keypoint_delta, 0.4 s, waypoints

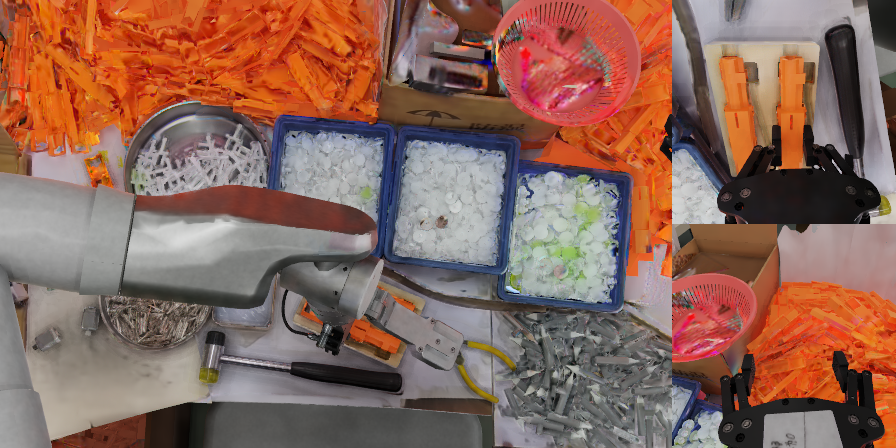R 377 818 318, -15 28 95, 99 -2 17, 70. L 13 1021 147, 8 100 -4, -40 0 -91, 18. Camera 1062, 0 97 25, 100 0 0

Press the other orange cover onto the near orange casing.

L500506502504499511494499487
